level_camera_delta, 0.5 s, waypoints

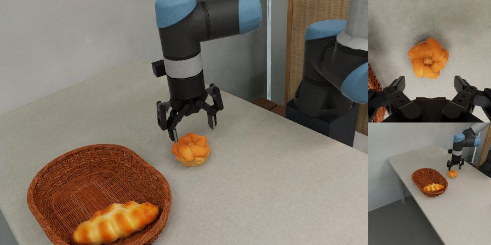R -38 479 673, 1 100 1, 92 -1 39, 85. Camera 571, -7 56 83, 99 12 0

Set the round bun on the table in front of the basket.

R501475497500500501501
